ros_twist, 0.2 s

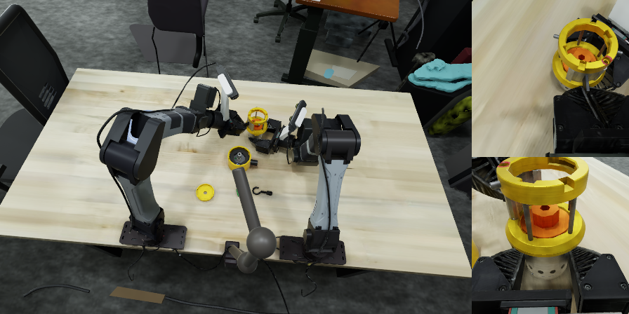R 422 -48 25, 35 92 -17, 94 -35 0, 56. L 398 -3 99, 37 -73 -58, -90 -44 -1, 3. Camera -170 -8 846, 50 3 -87, 9 -100 2

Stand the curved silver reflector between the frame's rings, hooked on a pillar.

right_twist: {linear: {x: -0.005, y: 0.008, z: 0.001}, angular: {x: 0.00, y: -0.03, z: 0.06}}
right_gripper: {position: 0.015}
left_twist: {linear: {x: -0.002, y: 0.000, z: 0.001}, angular: {x: 0.00, y: -0.03, z: 0.01}}
left_gripper: {position: 0.026}
